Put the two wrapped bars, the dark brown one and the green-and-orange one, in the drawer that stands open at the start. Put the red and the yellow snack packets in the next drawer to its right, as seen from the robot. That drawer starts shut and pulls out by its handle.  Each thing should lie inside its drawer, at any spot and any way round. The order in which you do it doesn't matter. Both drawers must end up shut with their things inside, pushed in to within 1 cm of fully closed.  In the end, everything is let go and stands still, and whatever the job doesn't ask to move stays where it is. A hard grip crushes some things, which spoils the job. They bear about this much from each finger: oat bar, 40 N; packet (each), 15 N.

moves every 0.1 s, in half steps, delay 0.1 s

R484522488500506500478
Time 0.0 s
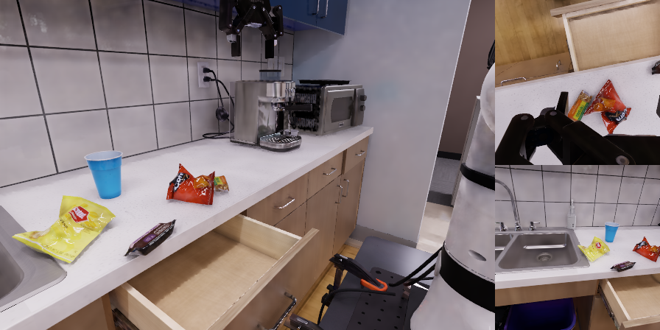C518 R505496402501600498424500435086e584423314

R466542478500514500478
R437578460501530501479
R411606443501544501489
R398626434501556501500
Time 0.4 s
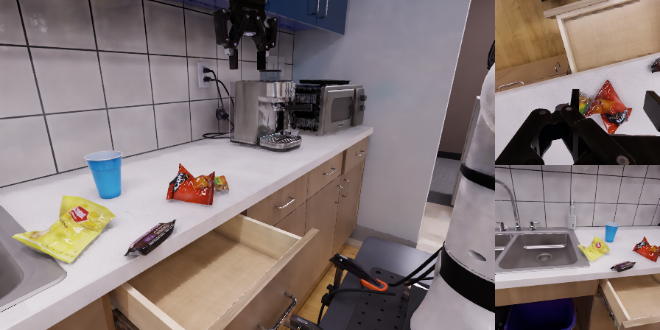C518 R499504398501600499417500444064e582423315

R394634430501562501500
R395634431501570501500
R397632433500574503500
R397630433500576503500
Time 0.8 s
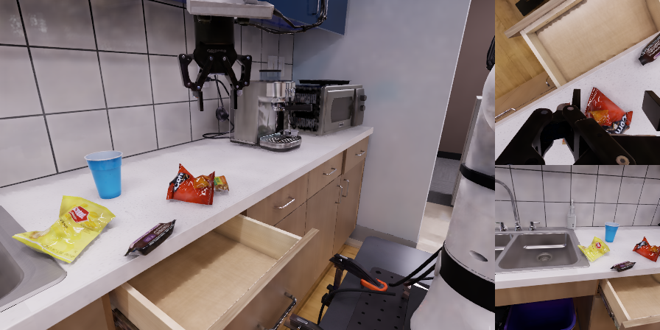C518 R483524387501600500404501473064e574422319

R395628434500576503500
R394630433499572501500
R393630434499570501500
R400622441499560501500
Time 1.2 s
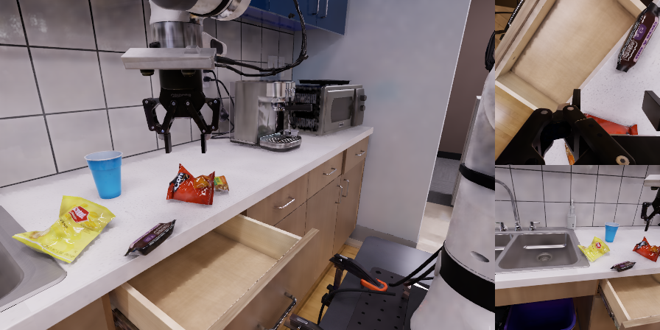C518 R468543376500600500400500508064e562424325

R406612449500552500500
R424584468501538499500
R438560480503528500500
R456532496503516500500
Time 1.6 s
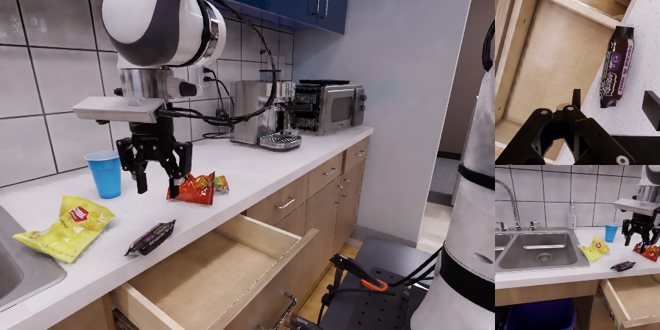C518 R458558368500600499405500530064e551427331

R472512505503510500500
R482500508503504500500
R488496508
R491496508
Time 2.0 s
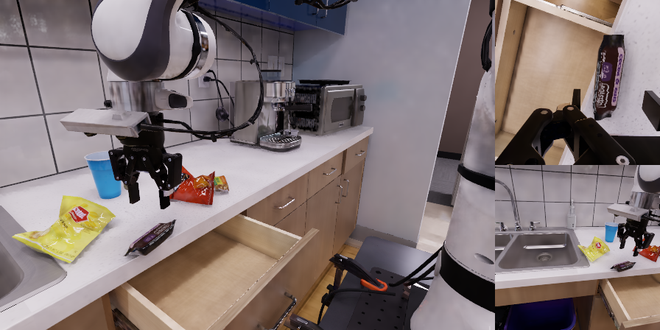C518 R456560368500600498406500533064e548429333

R492496506
R493498505
R495500503
hold
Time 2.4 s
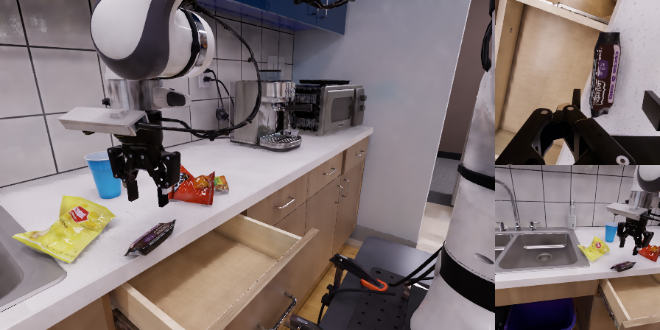C518 R455560369499600500406500533064e547429333

hold
hold
hold
hold
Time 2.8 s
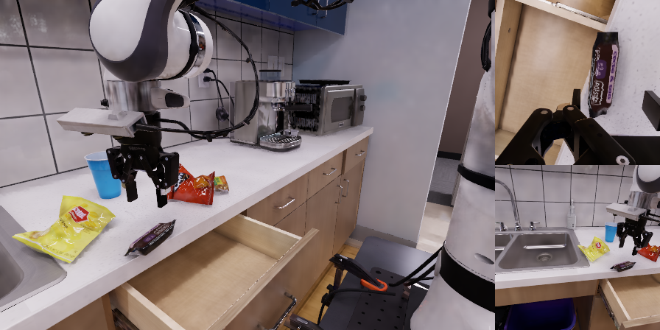C518 R454560368500600500406500533064e546429334

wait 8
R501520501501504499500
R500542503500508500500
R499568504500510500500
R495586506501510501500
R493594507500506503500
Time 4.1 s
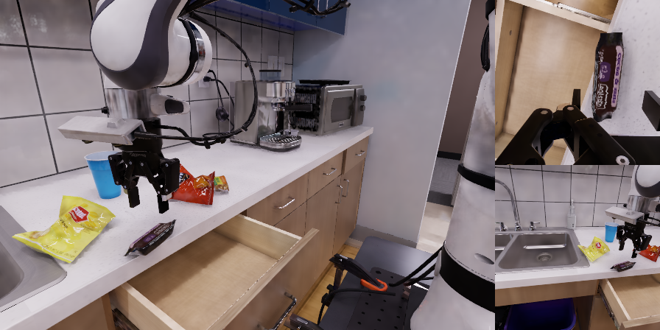C518 R455566368502600500407502537064e544431336

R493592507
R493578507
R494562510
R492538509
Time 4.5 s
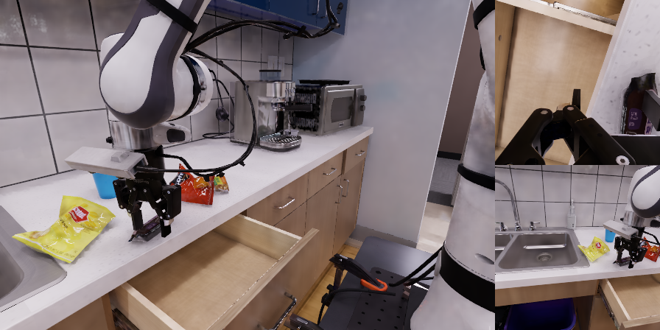C518 R455577368502600499407502538064e538435339

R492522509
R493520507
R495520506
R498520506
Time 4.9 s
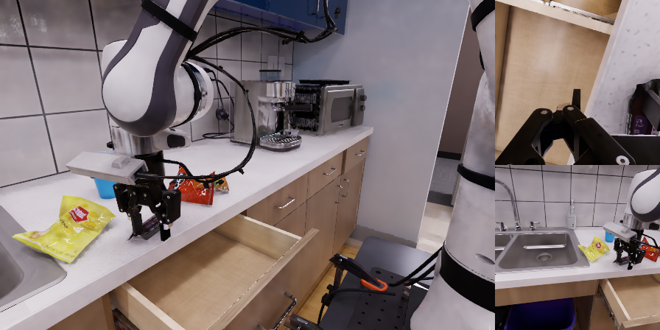C518 R454578369500600500408501538064e537436340

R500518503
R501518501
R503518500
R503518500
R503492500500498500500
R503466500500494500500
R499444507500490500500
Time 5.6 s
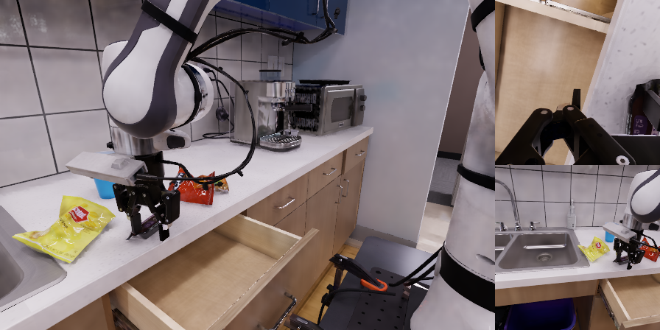C518 R453578369500600500408500538064e537435340

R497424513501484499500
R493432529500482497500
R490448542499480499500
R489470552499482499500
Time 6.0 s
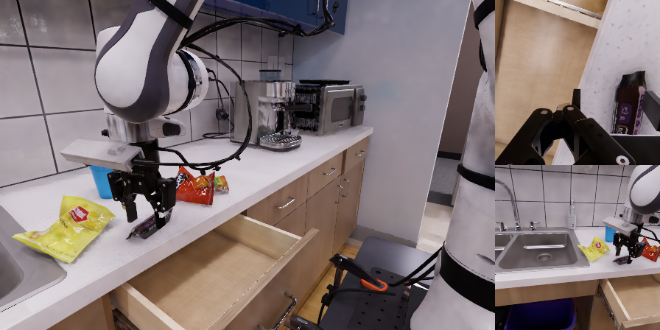C518 R451571372500600501406499533064e538435339

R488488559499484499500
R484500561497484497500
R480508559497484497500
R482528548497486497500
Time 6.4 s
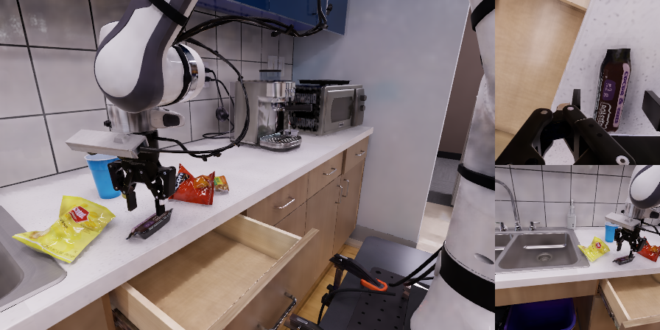C518 R449571380499600502404499528064e537436342

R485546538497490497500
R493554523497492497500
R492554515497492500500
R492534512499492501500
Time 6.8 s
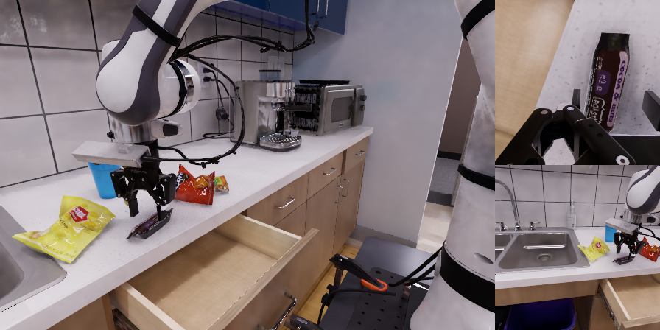C518 R448577384501600501404501526064e533440345

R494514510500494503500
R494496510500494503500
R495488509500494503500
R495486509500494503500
